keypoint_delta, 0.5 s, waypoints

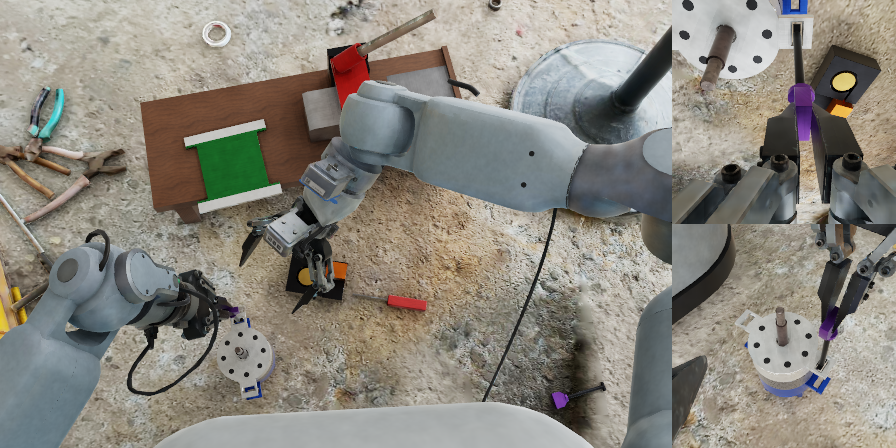R -99 929 189, -51 64 -57, -75 0 67, 101. L -159 985 167, 34 94 7, -19 0 98, 8. Camera 1197, 0 96 29, 100 0 0

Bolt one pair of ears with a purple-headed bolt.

R500500500503500497497500503 L500534500503500491499500507
